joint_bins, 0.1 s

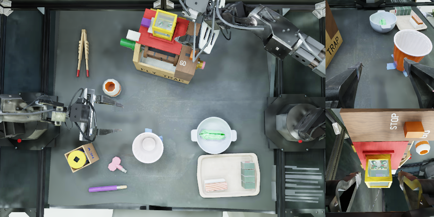R joints -40 -2 11 25 41 -35, 261 -55 239, 20 67 -72, -96 29 1, 64. L joints 11 -24 71 31 -29 -25, 9 134 146, -8 -93 -36, -100 7 5, 64. Camera -8 -1 910, 6 0 -100, 1 -100 0

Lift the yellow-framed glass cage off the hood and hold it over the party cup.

128 128 127 128 128 128 255 128 128 128 128 128 128 255
